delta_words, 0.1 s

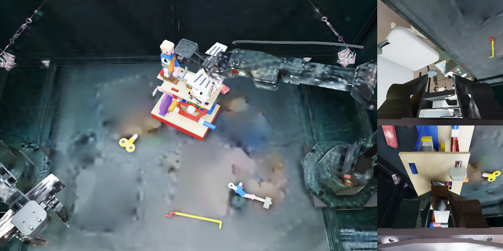R 28 777 519, -42 86 29, -49 6 -87, 25. L -265 721 118, 48 78 -41, 63 2 78, 40. Camera 961, 1 89 45, 100 -1 0

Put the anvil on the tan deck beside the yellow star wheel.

R up 3 tipaway 0 close 25 L right 0 close 1
